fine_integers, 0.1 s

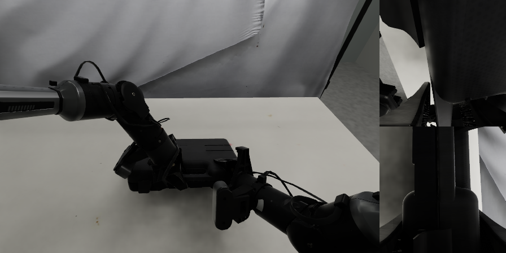R 273 -76 100, 74 50 -45, 54 -4 84, 53. L 250 15 111, -24 -44 -87, 97 -4 -25, 27. Camera 14 -10 489, 74 1 -67, -1 -100 -2
27287,-7601,9956,14798,19241,14202,5333,25022,1454,11103,20372,20717,-7461,2661

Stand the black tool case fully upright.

27092,-7386,12300,15037,19968,13599,1230,23683,2529,12447,20138,21396,-7315,3105
